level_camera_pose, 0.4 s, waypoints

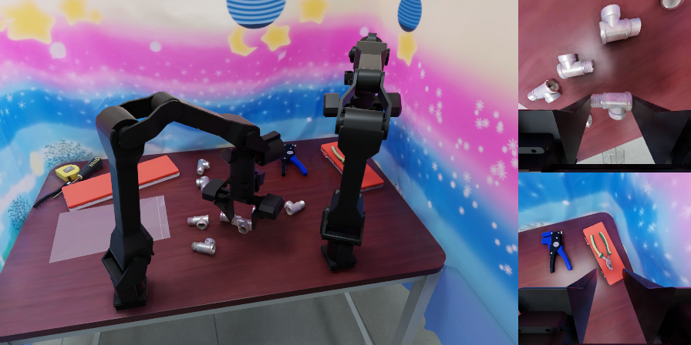R 265 474 907, 13 88 46, 99 -7 -14, 37. L -40 625 677, -2 100 -2, 91 1 -41, 50. Camera 676, 0 58 82, 100 0 0
R566619477513588546599493486037 L490656419498600498591501459050

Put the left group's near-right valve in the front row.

R566619477513588546599493486038 L488657414498600498589501455009
